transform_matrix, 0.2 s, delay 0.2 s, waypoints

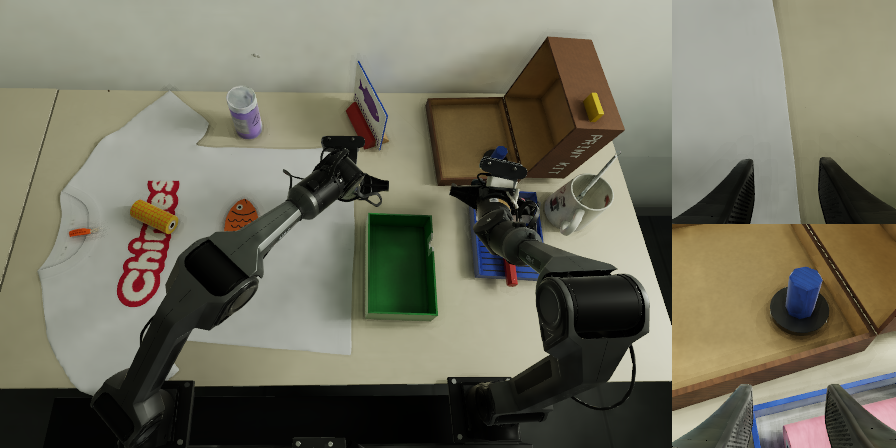R 423 -359 79, 73 -29 -62, -32 -95 6, 41. L 426 -61 64, 36 -13 -93, -8 -99 11, 37. Camera 2 -1 874, 39 -3 -92, -2 -100 3
right matrix: 0.608 -0.318 0.727 0.423 -0.152 -0.946 -0.286 -0.359 0.779 0.063 -0.624 0.079; gripper: 0.041
left matrix: 0.931 -0.080 0.357 0.426 -0.036 -0.991 -0.129 -0.061 0.364 0.107 -0.925 0.064; gripper: 0.037

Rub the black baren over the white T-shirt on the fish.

right matrix: 0.500 -0.406 0.765 0.465 -0.207 -0.914 -0.350 -0.377 0.841 0.017 -0.541 0.085; gripper: 0.042
left matrix: 0.928 -0.080 0.364 0.426 -0.031 -0.990 -0.138 -0.065 0.371 0.117 -0.921 0.071; gripper: 0.036
